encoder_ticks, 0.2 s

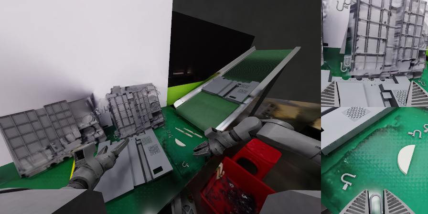R joints -94 -73 13 -124 28 -37 57, 239 -214 58, 17 56 -81, 94 -33 -3, 24. L joints 141 -18 -10 -166 -18 32 -10, 212 260 169, 92 0 -39, 14 -94 32, 119. Base. Camera -119 24 603, 87 -1 -50, 0 -100 2
975,1222,2195,635,2367,1624,2700,24,3648,1848,1939,157,1845,2411,1930,119,0,0,2048

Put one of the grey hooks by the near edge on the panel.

1163,1218,2026,604,2362,1571,2718,20,3648,1848,1939,157,1845,2411,1930,119,0,0,2048
